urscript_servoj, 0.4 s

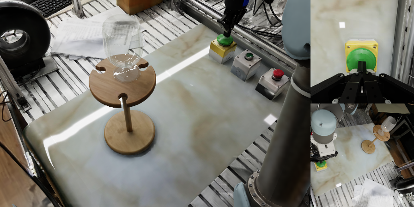R joints -39 -71 83 -101 -91 -36, 542 -307 109, 0 0 -100, -2 -100 0, 1. Camera 130 396 709, 45 -40 -80, -65 -76 1
servoj([-0.6834, -1.2383, 1.4456, -1.7694, -1.5811, -0.6370])
rq_move(253)

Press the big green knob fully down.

servoj([-0.6837, -1.2356, 1.4557, -1.7833, -1.5808, -0.6378])
rq_move(254)
